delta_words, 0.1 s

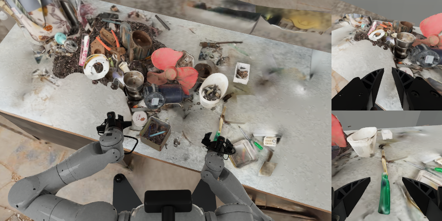R 272 1164 400, 31 58 76, 92 3 -40, 80. L -226 1027 457, -14 64 76, 98 0 18, 29. Camera 1219, 0 90 43, 100 -1 0

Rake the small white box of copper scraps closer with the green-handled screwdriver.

R left 6 down 1 near 4 tipnear 1 tipright 1 L tipaway 0 open 1
